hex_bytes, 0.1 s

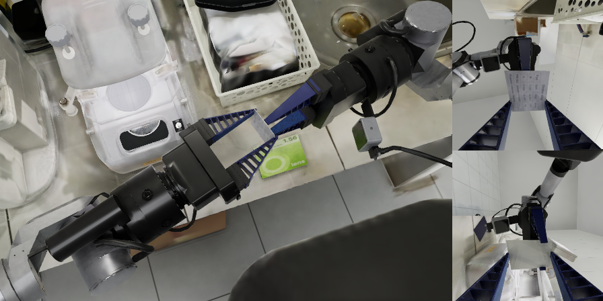R 65 552 222, -82 0 -58, 0 -100 0, 63. L 51 534 217, 82 -1 57, -57 0 82, 49. Camera 724, 0 95 32, 100 0 0

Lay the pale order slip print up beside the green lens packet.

7FD7FC7FF80080080075280080080080080080095E
